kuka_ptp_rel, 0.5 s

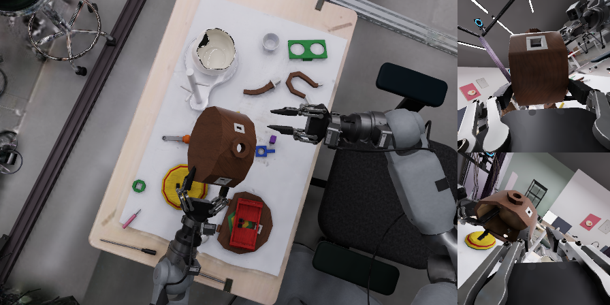R joints -89 51 76 95 34 25 -61, 426 -438 292, 84 54 6, 42 -71 56, 35. L joints 26 -74 41 -78 -7 -31 -1, 469 -262 210, 31 -91 26, -76 -40 -51, 89. Camera 399 -233 1037, 8 -11 -99, -78 -62 1

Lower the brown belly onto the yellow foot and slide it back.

R: PTP_REL {A1 3.20, A2 -0.64, A3 -4.25, A4 0.35, A5 -2.88, A6 -1.05, A7 3.46}
R: GRIP(35.2)
L: PTP_REL {A1 1.39, A2 0.04, A3 -0.86, A4 -0.12, A5 -7.80, A6 -0.18, A7 1.26}
L: GRIP(48.4)
